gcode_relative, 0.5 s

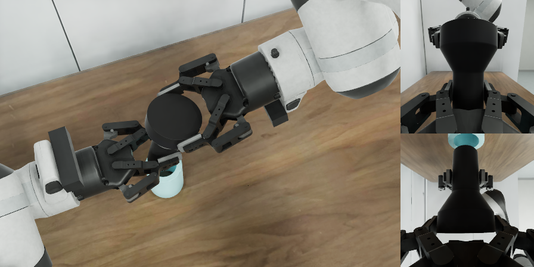R 483 -9 216, -1 96 -26, -100 -1 0, 81. L 484 8 146, 0 -100 4, -100 0 1, 42. Camera 154 73 827, 43 -16 -89, -35 -94 0

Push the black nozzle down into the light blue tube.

T1 G91 G1 X0.2 Y0.2 Z0.5 A0.0 B0.0 C0.0 S38.6
T2 G91 G1 X1.2 Y-0.1 Z-1.4 A-0.1 B-0.2 C0.0 S81.6
